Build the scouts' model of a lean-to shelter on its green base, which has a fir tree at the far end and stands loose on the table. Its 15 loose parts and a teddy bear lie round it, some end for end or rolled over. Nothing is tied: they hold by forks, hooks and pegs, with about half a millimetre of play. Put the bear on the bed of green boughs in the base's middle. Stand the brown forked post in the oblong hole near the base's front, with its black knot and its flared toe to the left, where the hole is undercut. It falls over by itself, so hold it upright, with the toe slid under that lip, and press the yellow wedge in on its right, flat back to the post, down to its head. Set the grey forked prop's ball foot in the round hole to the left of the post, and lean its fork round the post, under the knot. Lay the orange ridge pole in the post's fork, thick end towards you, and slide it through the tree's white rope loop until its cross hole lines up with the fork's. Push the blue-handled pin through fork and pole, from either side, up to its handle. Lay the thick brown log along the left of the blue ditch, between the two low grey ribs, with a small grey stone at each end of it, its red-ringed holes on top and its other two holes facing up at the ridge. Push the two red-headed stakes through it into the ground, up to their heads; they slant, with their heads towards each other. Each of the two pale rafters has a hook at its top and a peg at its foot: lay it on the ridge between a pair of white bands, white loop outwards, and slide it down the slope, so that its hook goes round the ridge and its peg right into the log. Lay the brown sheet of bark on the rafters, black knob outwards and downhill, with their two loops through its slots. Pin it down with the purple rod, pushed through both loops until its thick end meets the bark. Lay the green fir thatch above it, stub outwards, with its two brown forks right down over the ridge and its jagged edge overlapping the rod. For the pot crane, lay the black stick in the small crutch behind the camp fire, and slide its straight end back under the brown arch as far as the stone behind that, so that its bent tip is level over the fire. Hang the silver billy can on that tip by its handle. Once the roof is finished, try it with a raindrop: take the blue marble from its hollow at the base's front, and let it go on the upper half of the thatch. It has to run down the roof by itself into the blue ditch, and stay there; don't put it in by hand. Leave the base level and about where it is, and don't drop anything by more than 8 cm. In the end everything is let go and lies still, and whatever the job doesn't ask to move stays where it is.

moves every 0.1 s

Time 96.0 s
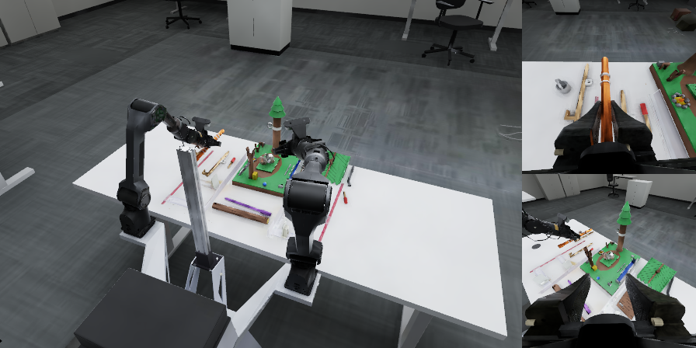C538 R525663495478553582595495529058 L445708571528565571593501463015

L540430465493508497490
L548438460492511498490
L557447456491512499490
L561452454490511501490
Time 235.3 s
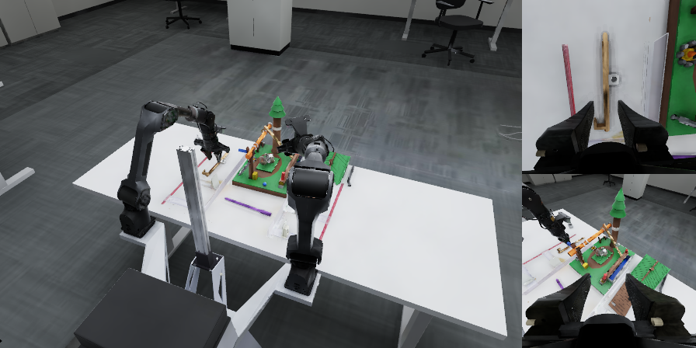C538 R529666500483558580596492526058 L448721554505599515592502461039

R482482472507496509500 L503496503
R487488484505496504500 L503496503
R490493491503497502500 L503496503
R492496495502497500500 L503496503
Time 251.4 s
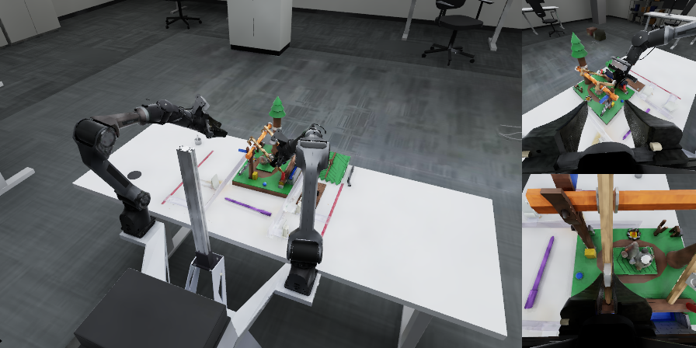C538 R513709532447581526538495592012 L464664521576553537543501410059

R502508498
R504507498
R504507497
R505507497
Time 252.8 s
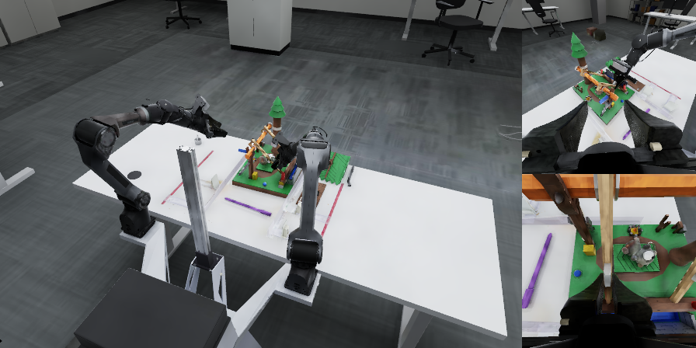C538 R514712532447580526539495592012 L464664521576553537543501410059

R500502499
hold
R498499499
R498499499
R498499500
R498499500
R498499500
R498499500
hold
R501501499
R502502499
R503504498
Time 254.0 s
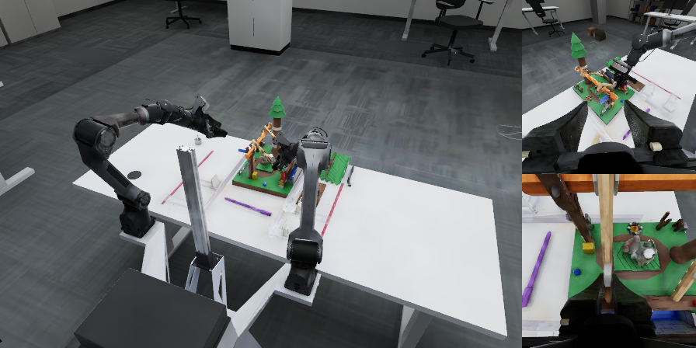C538 R514713532447581526538495592012 L464664521576553537543501410059

R504505498
R504505498
R504505498
R503504499
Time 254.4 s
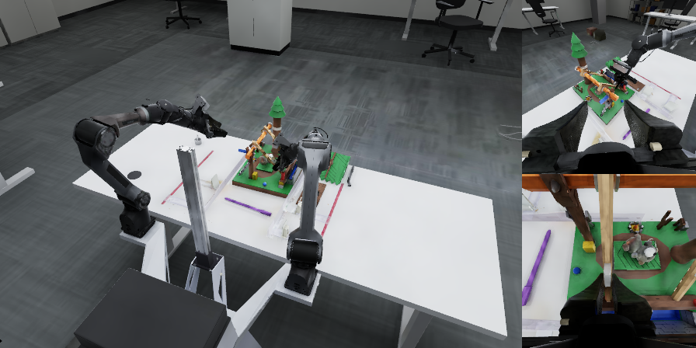C538 R515713531447581526538495592012 L464664521576553537543501410059

R502503499
R502503499
R502503499
R502502499
hold
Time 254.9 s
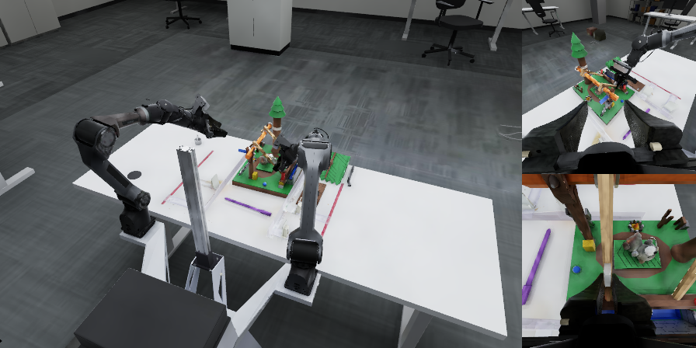C538 R515714531447581526538495592012 L464664521576553537543501410059

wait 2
R499499500
R498497500501500500490
R499497500501500500518
R499498500500500500518
R499497500500500500513
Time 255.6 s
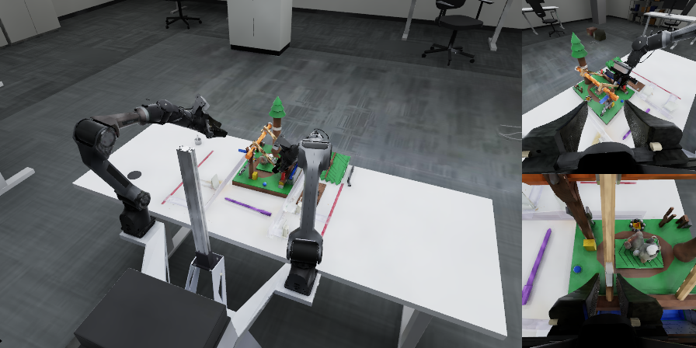C538 R515714530447581525538496592027 L464664521576553537543501410059

R499495502
R499494502
R499495502
R506487499
R512478496
R520471492499502498500
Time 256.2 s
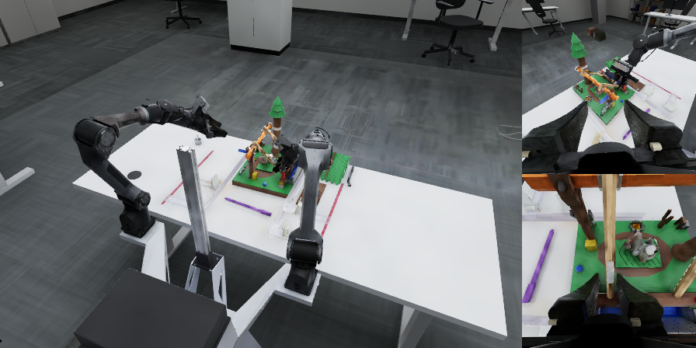C538 R516711530447581525538496592028 L464664521576553537543501410059

R527468489496505497500
R529477487489515495500
R529487485483523493500
R530494483480531492500
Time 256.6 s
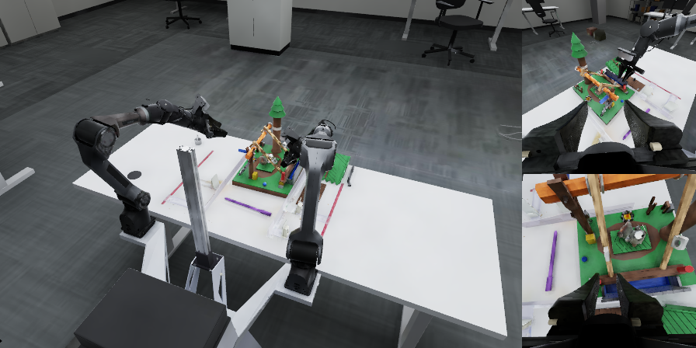C538 R525704526455586523553505585028 L464664521576553537543501410059

R531498480479536491500
R535500481481540490506
R537500483483542488506
R538504483486544488506
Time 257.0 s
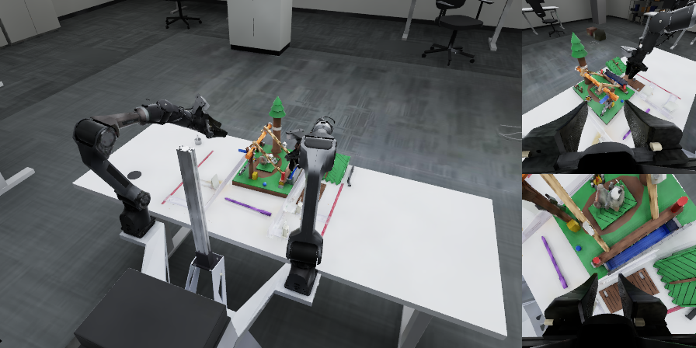C538 R535704518474595516584514553034 L464664521576553537543501410059

R538506483489544488500
R536511483492544489500
R535513483495544489500
R537515482498544489500
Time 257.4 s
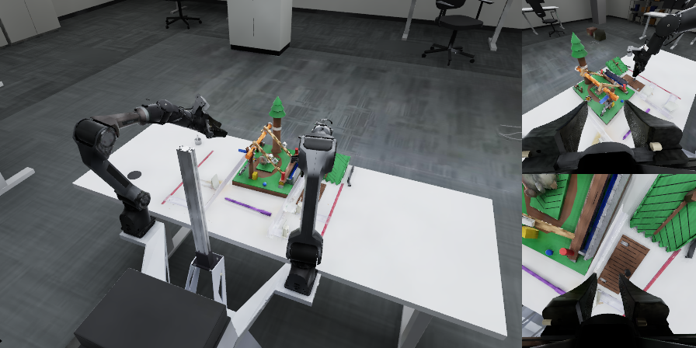C538 R547708510493599512600506505036 L464664521576553537543501410059

R538515482501544489500
R532512486503537491505
R525510490505530493505
R514512498505517495500
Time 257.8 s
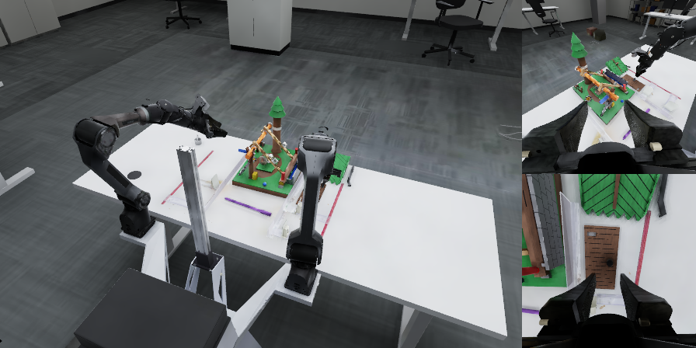C538 R555714503507599511593497465040 L464664521576553537543501410059

R505517504504508496500
R500514507503502497500
R498512507502499498500
R498507505
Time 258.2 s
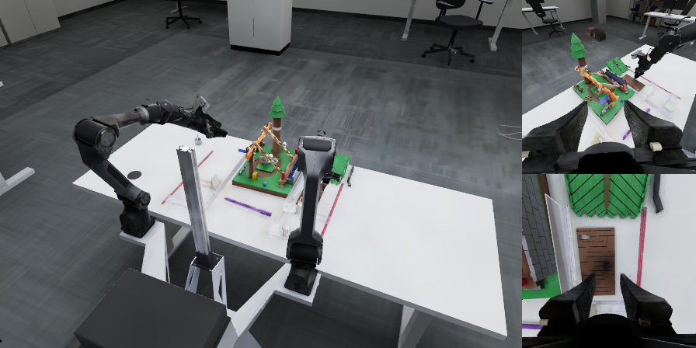C538 R556718504510599512591496460040 L464664521576553537543501410059

R499504504
R500502503
R500502503
R501502503
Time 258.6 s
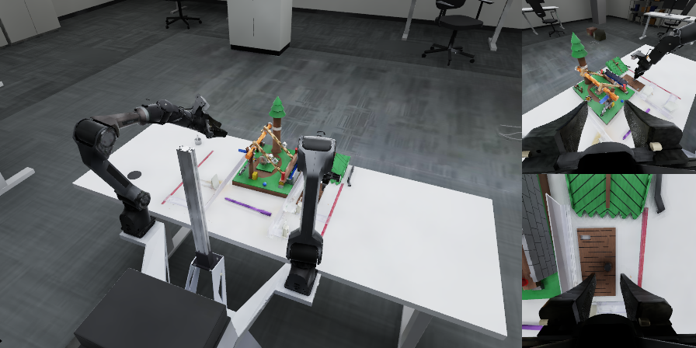C538 R556718504510599513592496460040 L464664521576553537543501410059

R501502503
R500501502
hold
hold
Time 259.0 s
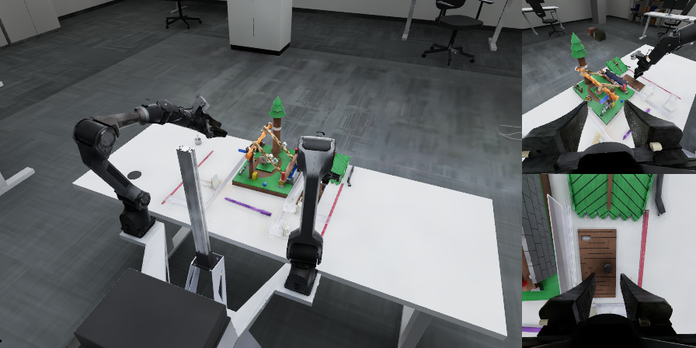C538 R556718505511598513592495461040 L464664521576553537543501410059

hold
hold
R501509502
R502515503
R502518503
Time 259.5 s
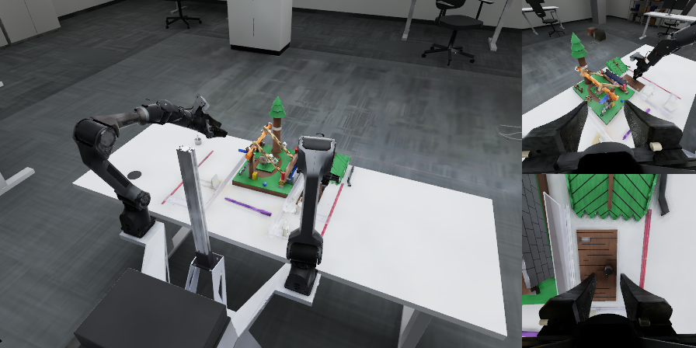C538 R556721505511598513592495462040 L464664521576553537543501410059

R501516503
R501513503
R501510503
R501509502
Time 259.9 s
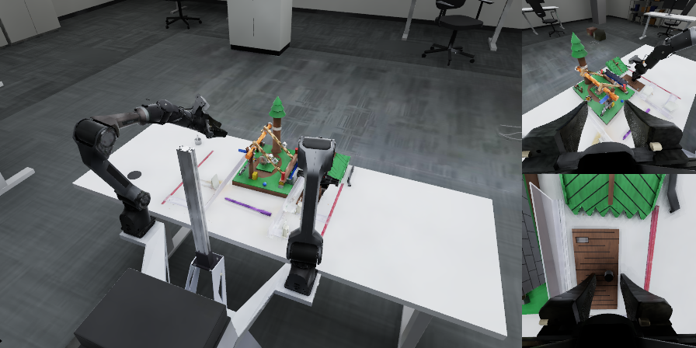C538 R556726506511598513592495462040 L464664521576553537543501410059

R501508502
R500506501
R500506501
R500506501
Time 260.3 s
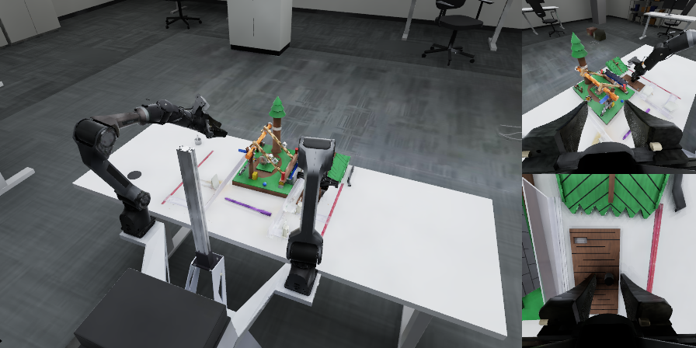C538 R556728507511598514592495462040 L464664521576553537543501410059

R501504501500500500482
R501502500500500500482
R500500500500500500490
hold
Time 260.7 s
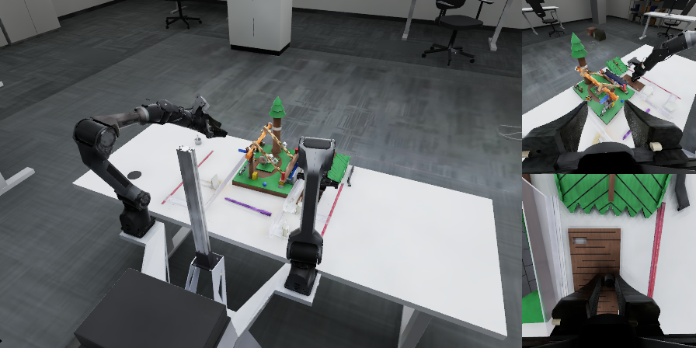C538 R556729507511598513592495462023 L464664521576553537543501410059

hold
hold
R500500500500500500478
R500500500500500500478
R500500500500500500488
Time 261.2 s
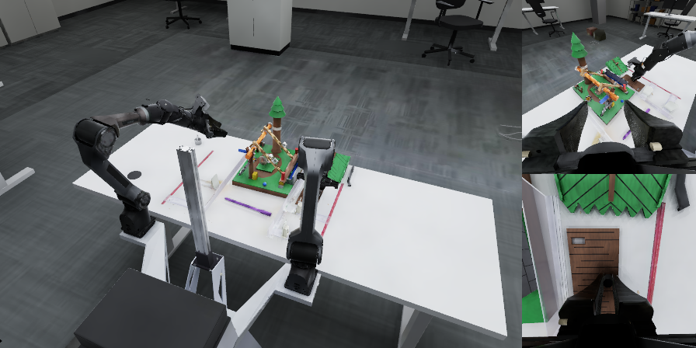C538 R556729507511598513592495462014 L464664521576553537543501410059

R500500500500500500488
R500500500500500500488
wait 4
R500487500
R500474500501501501490
R495450506502504507490
R490429514504506513490
R481418519506505521490
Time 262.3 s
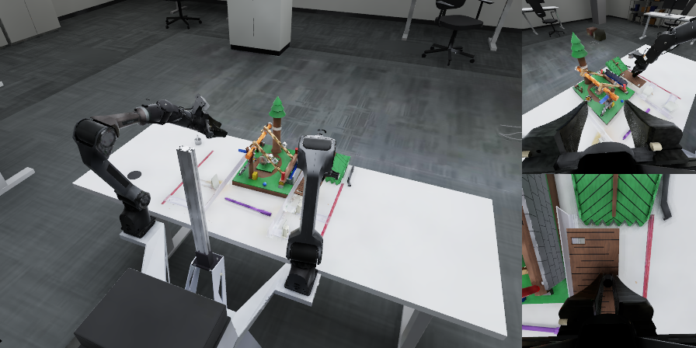C538 R554714510504599515591503458014 L464664521576553537543501410059

R475416519508503526490
R467436524509498529490
R463455530510493530490
R464484543513491530490
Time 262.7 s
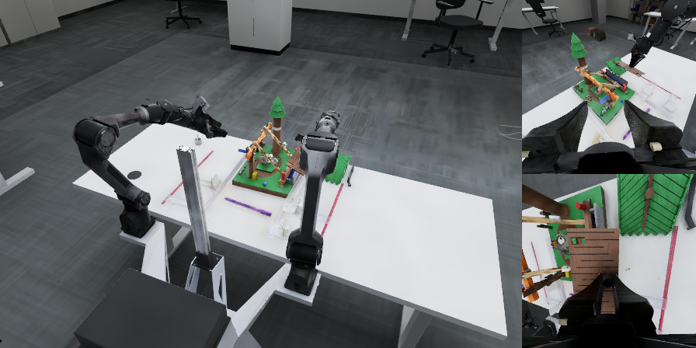C538 R544696519475593526586534461014 L464664521576553537543501410059

R467507552515492531490
R476521553515495527490
R484524551516498524490
R488517539513501515490
